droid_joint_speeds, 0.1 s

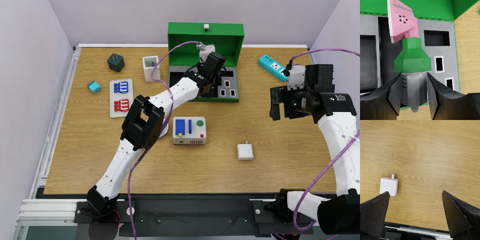R joints 0 68 70 -55 -8 -8, 283 -289 211, 59 13 -80, 19 -98 -2, 78. L joints -42 140 121 -19 -21 -34, 517 -86 86, 79 -22 -57, -7 -96 27, 34. Camera -172 50 947, 49 0 -87, 0 -100 0

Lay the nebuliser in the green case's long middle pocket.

[-0.01, 0.01, 0.03, -0.03, -0.03, 0.00, 0.04, -0.02, -0.02, -0.09, 0.08, -0.05, -0.01, 1.00]
